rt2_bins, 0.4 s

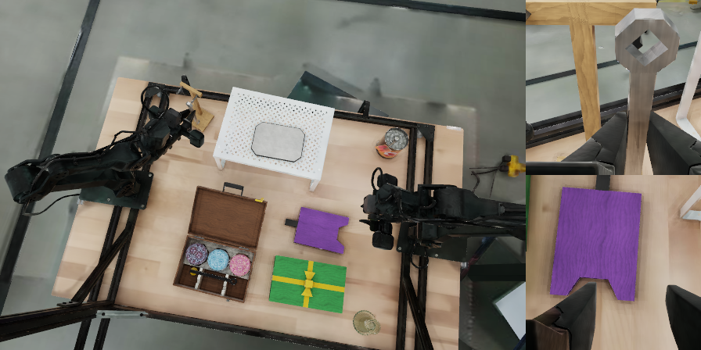R -1 -244 218, 0 46 -89, 100 0 0, 34. L 242 291 140, 87 -35 -34, -38 -93 0, 9. Camera -198 -5 1147, 27 4 -96, 16 -99 0

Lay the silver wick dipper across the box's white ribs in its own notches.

0 128 128 128 128 128 128 147 124 130 131 128 128 128 255
